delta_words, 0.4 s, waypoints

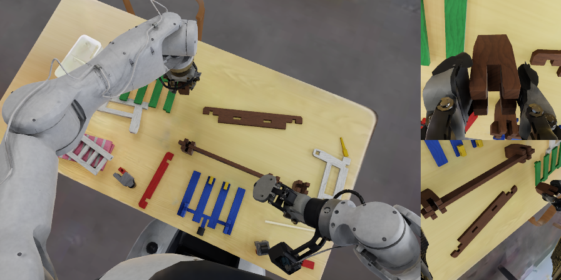R 132 677 27, -60 76 25, -62 -64 45, 120. L -80 829 372, 0 100 -1, 100 0 -4, 37. Camera 920, 0 97 24, 100 0 0

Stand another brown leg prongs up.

R right 0 tipaway 0 open 1 L right 31 down 8 near 47 cw 12 tipright 1 close 37
